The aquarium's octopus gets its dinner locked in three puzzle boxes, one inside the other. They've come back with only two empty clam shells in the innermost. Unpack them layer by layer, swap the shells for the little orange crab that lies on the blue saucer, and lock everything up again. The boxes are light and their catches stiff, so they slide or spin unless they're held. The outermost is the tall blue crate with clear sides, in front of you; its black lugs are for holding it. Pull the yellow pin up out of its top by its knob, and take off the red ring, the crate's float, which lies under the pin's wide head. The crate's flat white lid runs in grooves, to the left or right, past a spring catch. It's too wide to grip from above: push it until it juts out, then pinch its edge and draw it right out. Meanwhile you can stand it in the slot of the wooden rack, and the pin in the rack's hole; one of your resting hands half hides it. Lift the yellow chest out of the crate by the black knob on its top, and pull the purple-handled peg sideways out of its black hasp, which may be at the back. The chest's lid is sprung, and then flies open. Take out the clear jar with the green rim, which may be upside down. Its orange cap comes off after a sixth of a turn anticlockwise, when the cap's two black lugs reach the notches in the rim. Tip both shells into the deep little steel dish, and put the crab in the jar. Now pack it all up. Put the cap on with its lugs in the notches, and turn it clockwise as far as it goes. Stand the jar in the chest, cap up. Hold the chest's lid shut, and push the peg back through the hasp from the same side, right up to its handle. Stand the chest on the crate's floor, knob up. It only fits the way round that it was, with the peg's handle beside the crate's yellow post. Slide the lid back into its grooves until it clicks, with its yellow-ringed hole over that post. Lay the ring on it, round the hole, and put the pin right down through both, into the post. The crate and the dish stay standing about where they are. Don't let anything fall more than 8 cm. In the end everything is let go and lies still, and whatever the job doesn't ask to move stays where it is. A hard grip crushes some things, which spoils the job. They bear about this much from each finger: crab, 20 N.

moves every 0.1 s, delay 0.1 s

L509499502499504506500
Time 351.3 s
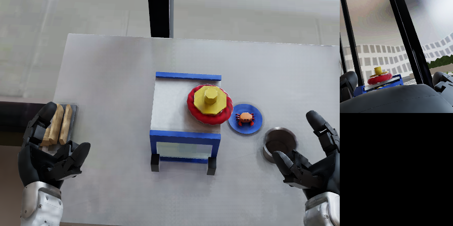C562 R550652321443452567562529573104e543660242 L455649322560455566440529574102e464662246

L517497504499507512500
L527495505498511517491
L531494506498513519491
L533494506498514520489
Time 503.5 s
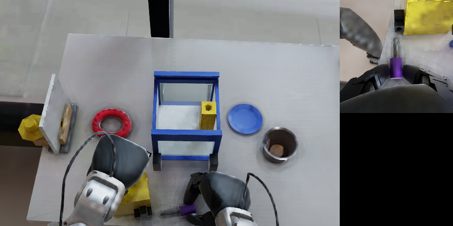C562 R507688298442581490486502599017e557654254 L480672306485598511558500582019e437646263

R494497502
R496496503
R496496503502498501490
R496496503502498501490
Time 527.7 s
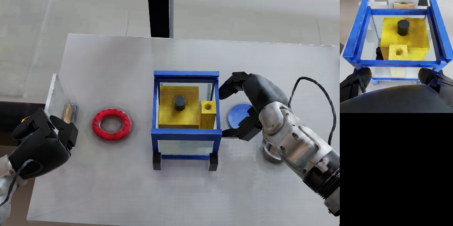C562 R521663335425567499499501600068e564630278 L442665333482516597598507517007e429636261

L502469500
L502467501
L502466501
L502466502
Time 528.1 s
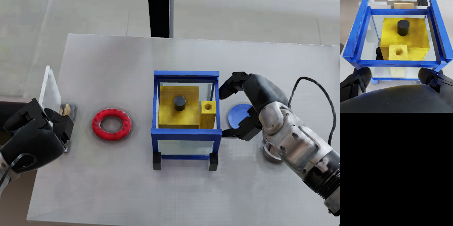C562 R521663335425567499499501600068e564630278 L442655333482517597598508517007e425630260

L504478501501501492498
L506489500501501485498
L507496499502500479498
L507497499502500477498
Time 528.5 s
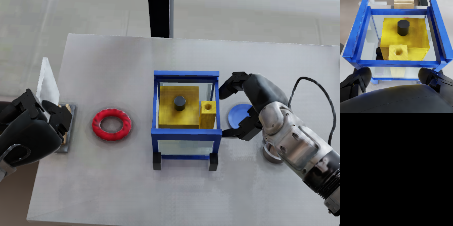C562 R521663335425567499499501600068e564630278 L443651333484519597599498516007e424628259

L506496500503500477498
L505496500502500477498
L505497499502500477498
L505497499502500476498
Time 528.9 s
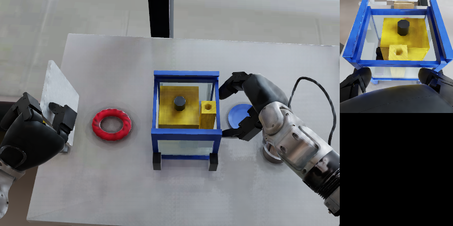C562 R521663335425567499499501600068e564630278 L447652332491523597593467516007e426633259

L505498499502500476499
L505498499502500477499
L505499498502500477499
L505499498502500477499
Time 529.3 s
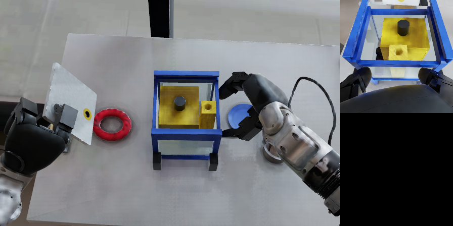C562 R521663335425567499499501600068e564630278 L449653332497524597582444516007e428637258

L505499498501500477499
L506498498501500477499
L506499498501500476499
L507499498502501476499
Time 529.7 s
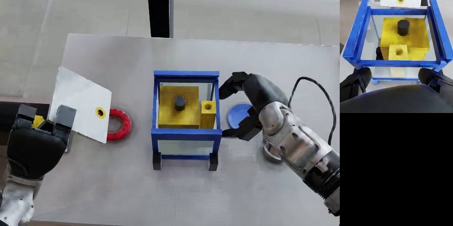C562 R521663335425567499499501600068e564630278 L451654331503524597563424517007e431642258

L506499498502501477499
L506500497501501477499
L506500497501500477499
L507500497501501477499
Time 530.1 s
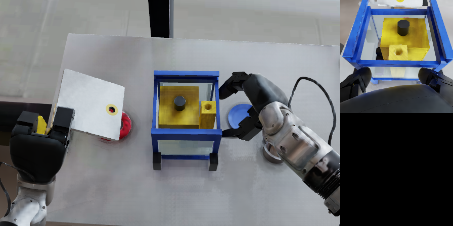C562 R521663335425567499499501600068e564630278 L454655330510521597535408516007e435647257

L507500497502501477499
L507501497502501477499e517516495
L507501497501501479499e517516494
L507499498502501483499
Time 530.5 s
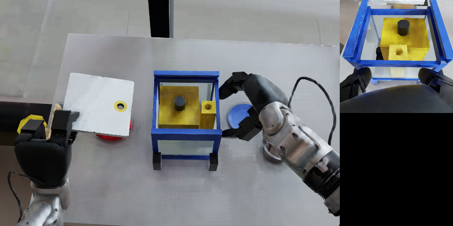C562 R521663335425567499499501600068e564630278 L457656329515517597510402516007e439651257

L509497499502501491499
L510498498501501496499
L510497498
L511497498501501499499e510507496
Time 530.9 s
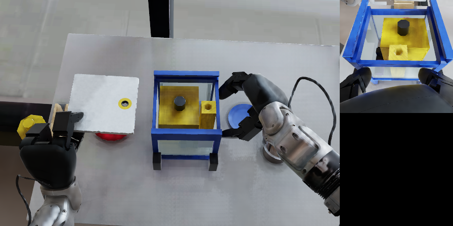C562 R521663335425567499499501600068e564630278 L459656329516515598499401515007e444654256

L513499498e512508496
L511497498
L507496499
L506497498
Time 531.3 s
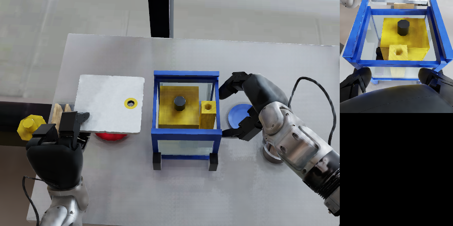C562 R521663335425567499499501600068e564630278 L461656329516515597498401516007e446656255

L505497498
L505497498
L505497498
L505498498
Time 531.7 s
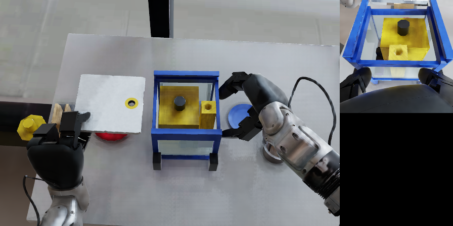C562 R521663335425567499499501600068e564630278 L462656329516515597498401516007e446656255

L503498499
L502499499
hold
hold
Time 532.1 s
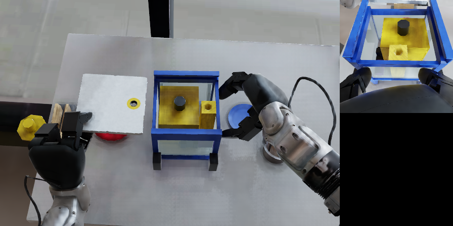C562 R521663335425567499499501600068e564630278 L463656329517514597498401515007e446656255

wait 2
L503500499502498497499
L505500499503497494499
L503501499502497496499
hold
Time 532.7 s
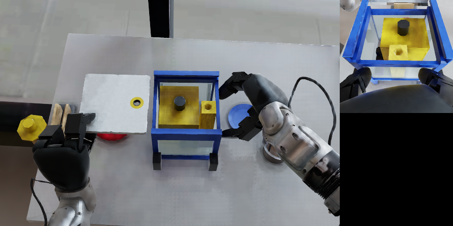C562 R521663335425567499499501600068e564630278 L464656329516511598494401512007e448657255

hold
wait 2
L500500501
L501500501
hold
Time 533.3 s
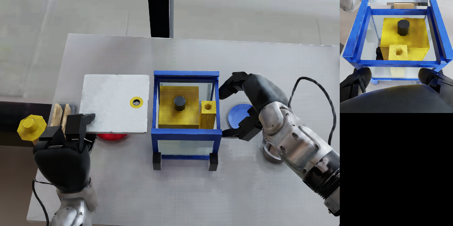C562 R521663335425567499499501600068e564630278 L464656329515511598493401512007e449657255

hold
L504499501
L507499501
L508500500
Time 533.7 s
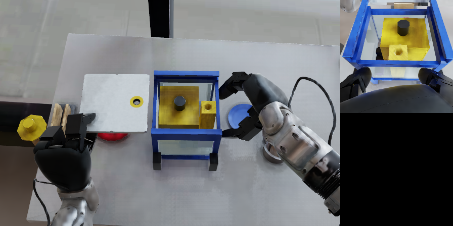C562 R521663335425567499499501600069e564630278 L465656329514511598493401512007e449657255

L509500500
L510499500e510505497
L510499500e511505497
L506499500
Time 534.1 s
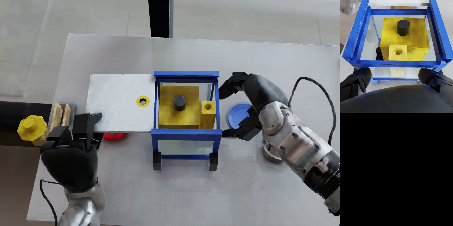C562 R521663335425567499499501600069e564630278 L468656329515511598492401512007e451658255

hold
hold
hold
L509501499
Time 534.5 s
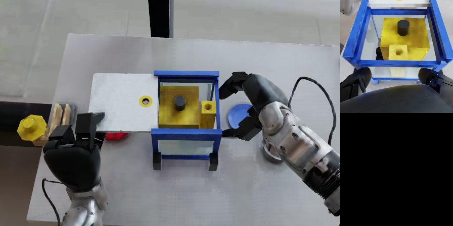C562 R521663335425567499499501600069e564630278 L468655329514510598493401511007e453659255

L518501499
L525501499
L527500499
L518500499
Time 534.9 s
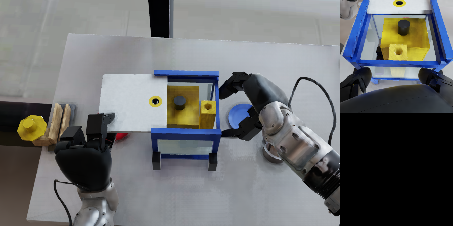C562 R521663335425567499499501600069e564630278 L474656329514511598492401512007e456659255

L516500499
L516500499
L518500499
L513500499e512502498
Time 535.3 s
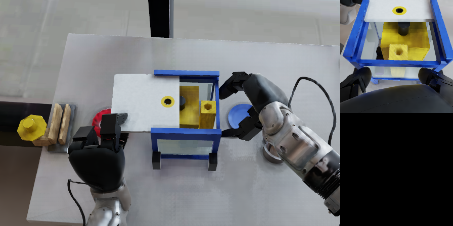C562 R521663335425567499499501600069e564630278 L478656329514511598493401512007e460660256

L511500499500500501499e511502498
L509500500
L509500500
L511500500
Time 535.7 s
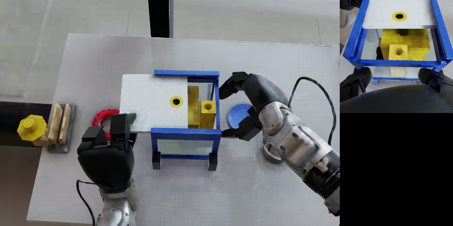C562 R521663335425567499499501600069e564630278 L482656329513511599493401512007e463660256

L512500500
L512500499
L512500499499503501499
L511500499500504501499
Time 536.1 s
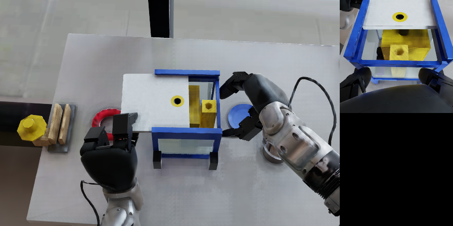C562 R521663335426567499500501600069e564630278 L482656329510511599493401511007e464660256

L511500499500504500499
L511500499500504500499
L510500499499504500499
L510500499499504500499
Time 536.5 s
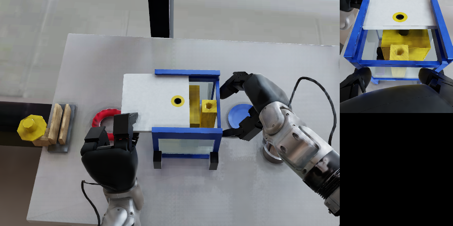C562 R522663335426567499500501600069e564630278 L482656329510510599494401511007e464660256

L509499499499503500499
L505500499
L502500499
hold
